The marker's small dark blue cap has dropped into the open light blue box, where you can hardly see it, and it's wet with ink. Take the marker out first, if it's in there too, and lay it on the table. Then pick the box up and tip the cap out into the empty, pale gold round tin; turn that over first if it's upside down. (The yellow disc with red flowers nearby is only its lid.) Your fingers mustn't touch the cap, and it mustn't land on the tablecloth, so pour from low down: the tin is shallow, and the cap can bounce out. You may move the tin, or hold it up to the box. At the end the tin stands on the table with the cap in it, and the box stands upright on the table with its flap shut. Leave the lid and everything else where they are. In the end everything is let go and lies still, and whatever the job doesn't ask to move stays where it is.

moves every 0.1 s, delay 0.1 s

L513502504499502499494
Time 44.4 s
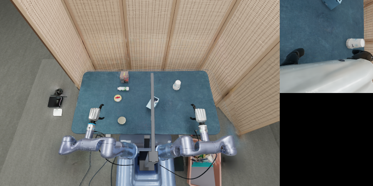C563 R604799357460575552500443582098e629736279 L420804360541579546501449586096e391736285

L526505508497503497494
L534506511496504496489
L534506512496504496491
L534506512496504496500
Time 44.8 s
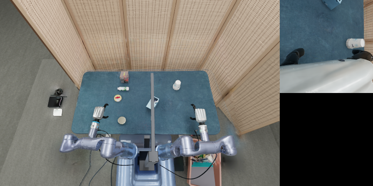C563 R604799357460575552500443582098e629736279 L430806363545579541503452588086e391737289

L534507511496504496491
L534506511496504496491
L534506511496504496500
L522503508498503498500
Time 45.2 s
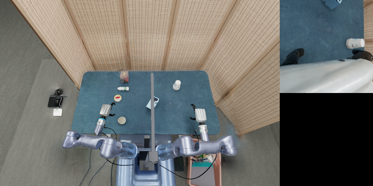C563 R604799357460575552500443582098e629736279 L444808367551579534506457590075e393740295

L522504507498503498490
L529506510497503497490
L536506511496504496500
L523503507497503497500
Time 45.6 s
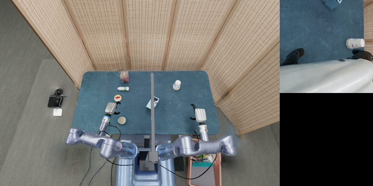C563 R604799357460575552500443582098e629736279 L455811371555578528509460591065e395743300

L522504507497503497491
L528506510497503497491
L536506511496505496500
L523504507497503497500
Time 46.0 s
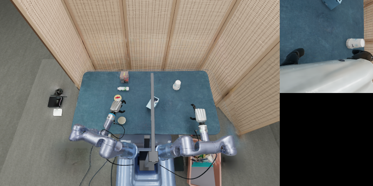C563 R604799357460575552500443582098e629736279 L466812374560577522512464593056e398747306

L522504507498503498491
L528506510497503497490
L536506511496504496500
L522504507497503498500
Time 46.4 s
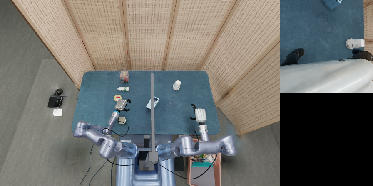C563 R604799357460575552500443582098e629736279 L477815378564575516515468593047e403750312

L522504507497503498495
L528506510497503497494
L536505510496504496500
L523504506497503498500
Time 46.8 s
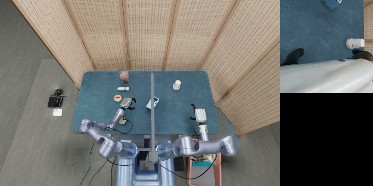C563 R604799357460575552500443582098e629736279 L488817381567574510518471594041e408752318

L522503507498503498500
L528506510497503497500
L536506510496505496500
L524504506497503498500
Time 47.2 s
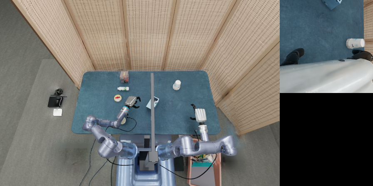C563 R604799357460575552500443582098e629736279 L498819385570571503522474594041e415754324

L523504506498503498500
L529505509497503497500
L535506510496505497500
L524503506497503497500
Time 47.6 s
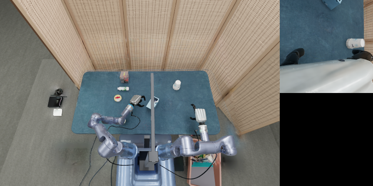C563 R604799357460575552500443582098e629736279 L509821388572569497525477594041e422757328

L522504506498503498500
L526506508497503498500
L527504506497504498500
L522503504497503498500
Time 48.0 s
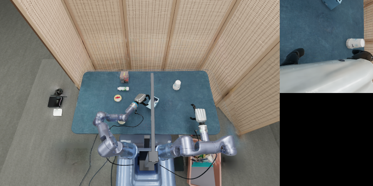C563 R604799357460575552500443582098e629736279 L519823392575566491528480594041e429758332

L513502503
L511502502499502499500
L511502503
L511501503500501499500
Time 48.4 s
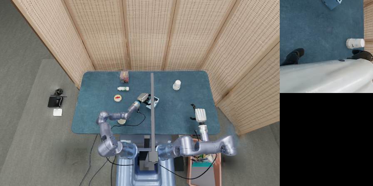C563 R604799357460575552500443582098e629736279 L525824393575565488530482594041e434759333

L510501502499501498500
L508502502
L508501501499502500500
L508501501
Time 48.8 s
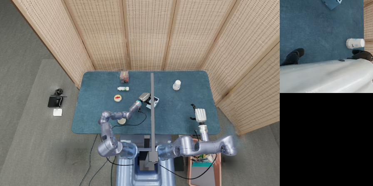C563 R604799357460575552500443582098e629736279 L528824394576563486531483593041e437761334

L507501502
L505500501
hold
hold
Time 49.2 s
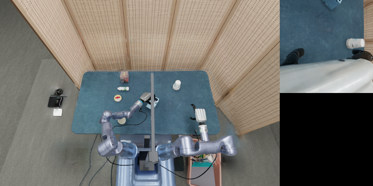C563 R604799357460575552500443582098e629736279 L530825394576563485532483593041e439761334

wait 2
L504503500
L508507499
L511508498
L511507498
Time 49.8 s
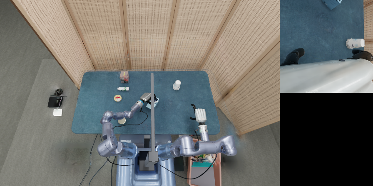C563 R604799357460575552500443582098e629736279 L532826395576563485532483593040e441762334

L509506499
L508505498499501501500
L507504498
L506503499
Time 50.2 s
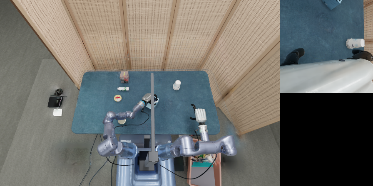C563 R604799357460575552500443582098e629736279 L535829394576564484533484593040e445764334

L506504500
L506504500
L503502499500500501463
L501501498500500501463
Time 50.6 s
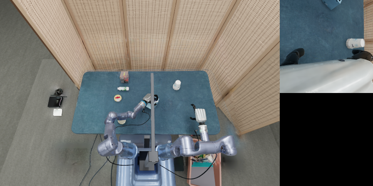C563 R604799357460575552500443582098e629736279 L537830394575564484533484593026e447765333

L501499500500500499492
L501499500501500499492
L500500500501500500492
Le502496503
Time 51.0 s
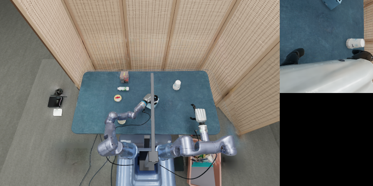C563 R604799357460575552500443582098e629736279 L538830394575564485533484593013e448765333

Le502496503
hold
hold
hold
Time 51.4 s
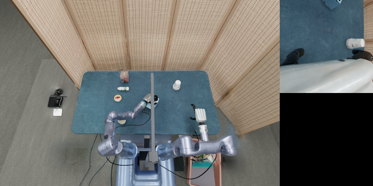C563 R604799357460575552500443582098e629736279 L538830394575564485532484593013e448764334

L502490498
L503481497
L505471498
L505465498
L506463498
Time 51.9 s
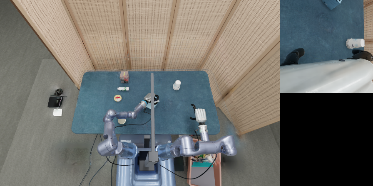C563 R604799357460575552500443582098e629736279 L539822392575564484533484593012e445758337

L505464499
L505469499
L504474499
L501486500
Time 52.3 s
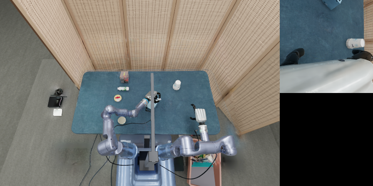C563 R604799357460575552500443582098e629736279 L542809390575564484533484593012e444749340

L500495501
hold
hold
hold
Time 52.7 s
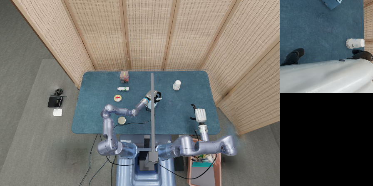C563 R604799357460575552500443582098e629736279 L542806391576564485532484593012e444746341

hold
L491503502501501505492
L483507503503501510492
L474511505505501514492
L470514504505502517492
L468515506505501517492
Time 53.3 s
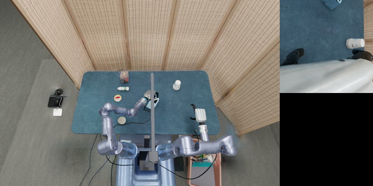C563 R604799357460575552500443582098e629736279 L535810391564576487537485591012e443741342

L469515506506501517492
L479511503504501511492
L480512503503501510492
L474518504505502514492
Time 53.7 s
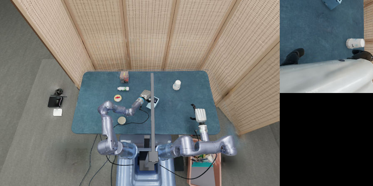C563 R604799357460575552500443582098e629736279 L524816393546588492542486590012e444735343

L479514504504501511492
L479514504503501511492
L474518505504501514492
L477517504504501511492
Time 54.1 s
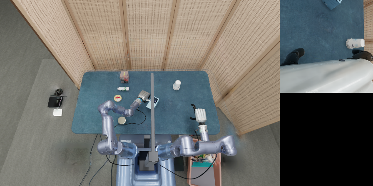C563 R604799357460575552500443582098e629736279 L514822395529596496547489588012e445734343

L479518503504501511492
L475521503504501513492
L478520503503501512492
L478520503504501512492
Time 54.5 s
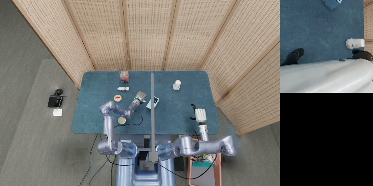C563 R604799357460575552500443582098e629736279 L504830396512599502550492586012e448736343

L476523503505502512492
L477523503504501512492
L478523503503501511492
L480523502503501510492
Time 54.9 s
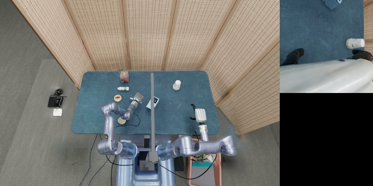C563 R604799357460575552500443582097e629736279 L495839398495599508553496585012e450741343

L481521501503501509492
L489514499501501505492
L492511500501500504492
L493512501501500504492
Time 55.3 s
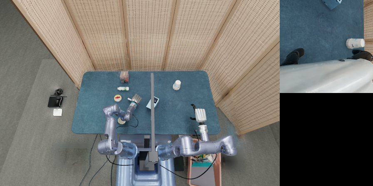C563 R604799357460575552500443582097e629736279 L489845399484598512554498584012e452746342

L494513499500500503492
L494511500
L495508499500500502492
L497508499
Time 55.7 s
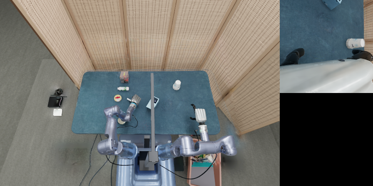C563 R604799357460575552500443582097e629736279 L487849400481597513554499584012e453749341

L500508499
L499508499
L499504498500501500520
L499499499500500500520
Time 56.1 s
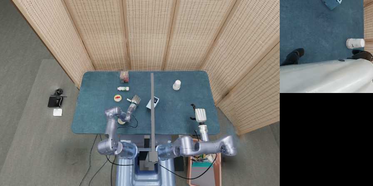C563 R604799357460575552500443582097e629736279 L487852400480597513554500584013e454751340

L499498500500500500512
L500499501500500500505
hold
hold
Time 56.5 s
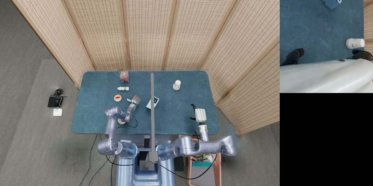C563 R604799357460575552500443582097e629736279 L486851399480597513554500584020e453751341

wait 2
L498491497500500499512
L495482493499499498512
L488478488499498496521
L483479482498498494518
L478487475497497494528
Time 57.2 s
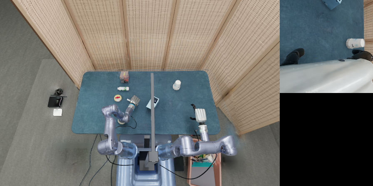C563 R604799357460575552500443582097e629736279 L484845394484598510553500585039e449745342

L476492474497497494523
L478495476497497494512
L478495476497497494521
L477496474497498493521
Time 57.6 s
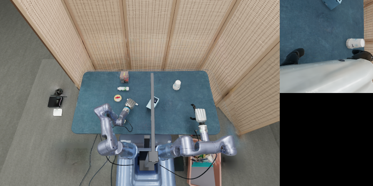C563 R604799357460575552500443582097e629736279 L476842383494600505550499587065e438741341

L478497474497498494511
L477497474497497495514
L478496472496497493513
L478497474496497494508
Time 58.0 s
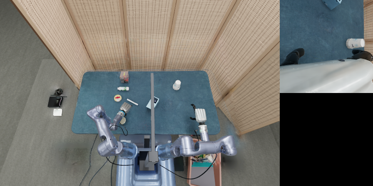C563 R604799357460575552500443582097e629736279 L468840372504600499547499588084e427740337

L479497476497498495506
L482497478497498495505
L484498481498498496500
L487498485498499497500
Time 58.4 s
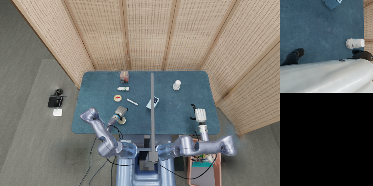C563 R604799357460575552500443582097e629736279 L460839363512599495544499590088e418739332

L492499490
L493499492499499499500
L494500491499499498500
L493500492499499498500
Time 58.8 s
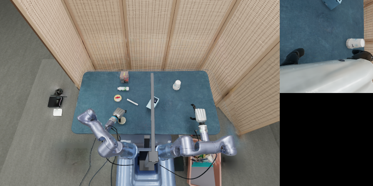C563 R604799357460575552500443582097e629736279 L458839359515599493543500590088e414738329

L494499493
L494499494500499499500
L494500493499499498500
L494500493
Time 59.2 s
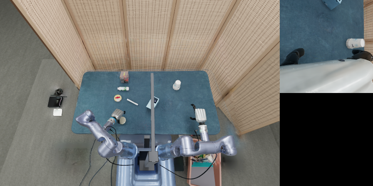C563 R604799357460575552500443582097e629736279 L456838356518598492542499591088e412738327

L495500495
L498500497
hold
hold
